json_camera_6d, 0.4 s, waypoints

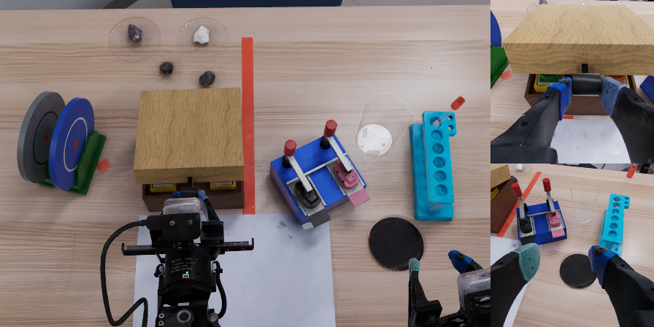R 227 115 717, -19 -71 68, 98 -19 7, 43. L -76 43 810, -4 -75 66, 100 -4 2, 24. Camera 901, 0 -36 -93
{"right": {"position": [0.227, 0.115, 0.717], "rotation": [-0.078, -0.676, -0.732, 0.979, -0.191, 0.071], "gripper": 0.043}, "left": {"position": [-0.076, 0.043, 0.810], "rotation": [-0.011, -0.658, -0.753, 0.999, -0.037, 0.018], "gripper": 0.024}}

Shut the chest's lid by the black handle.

{"right": {"position": [0.227, 0.116, 0.717], "rotation": [-0.078, -0.677, -0.732, 0.979, -0.190, 0.072], "gripper": 0.044}, "left": {"position": [-0.074, 0.070, 0.852], "rotation": [-0.023, -0.801, -0.599, 0.999, -0.037, 0.011], "gripper": 0.019}}
